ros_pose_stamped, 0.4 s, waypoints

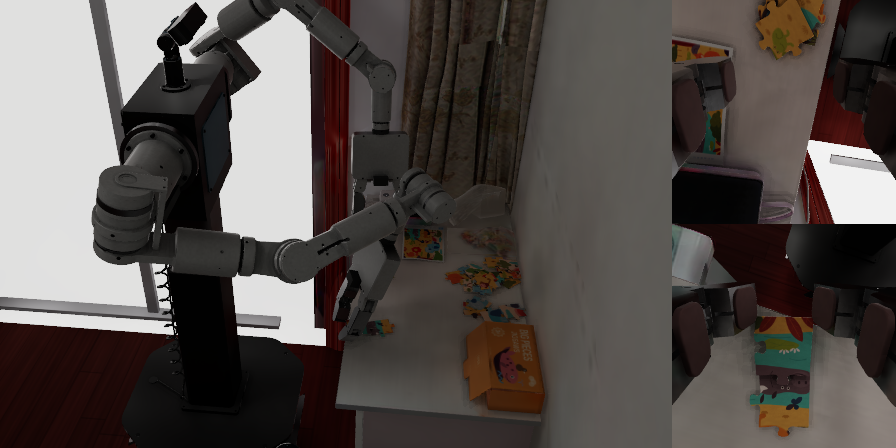R 412 -180 19, -34 -9 -93, -27 96 1, 48. L 479 172 83, 3 -22 -97, -99 -13 0, 101. Camera 539 -1560 1284, -9 82 -56, 99 10 0
right_pose: {position: {x: 0.4121, y: -0.1805, z: 0.0187}, orientation: {x: 0.137, y: -0.974, z: 0.021, w: 0.180}}
right_gripper: {position: 0.0484}
left_pose: {position: {x: 0.4788, y: 0.1722, z: 0.0831}, orientation: {x: 0.748, y: -0.655, z: 0.084, w: 0.076}}
left_gripper: {position: 0.1009}

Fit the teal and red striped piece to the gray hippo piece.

right_pose: {position: {x: 0.4131, y: -0.1805, z: 0.0196}, orientation: {x: 0.141, y: -0.973, z: 0.020, w: 0.179}}
right_gripper: {position: 0.0478}
left_pose: {position: {x: 0.4787, y: 0.1721, z: 0.0829}, orientation: {x: 0.748, y: -0.654, z: 0.084, w: 0.076}}
left_gripper: {position: 0.1006}
